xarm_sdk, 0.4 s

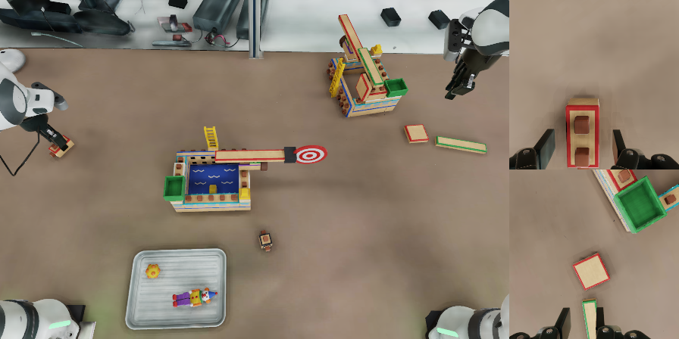R 617 -548 221, -1 0 -100, 96 -30 0, 28. L 536 638 39, -2 -1 -100, -52 -85 1, 58. Camera 11 -1 904, 45 0 -89, 2 -100 1
right.set_servo_cartesian([617.1, -548.1, 221.1, -179.8, 0.2, 72.8])
right.set_gripper_position(274)
left.set_servo_cartesian([535.7, 637.8, 38.6, 179.2, 0.5, -31.6])
left.set_gripper_position(562)

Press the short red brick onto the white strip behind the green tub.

right.set_gripper_position(280)
left.set_servo_cartesian([535.1, 636.2, 22.5, 179.0, 0.3, -31.9])
left.set_gripper_position(560)
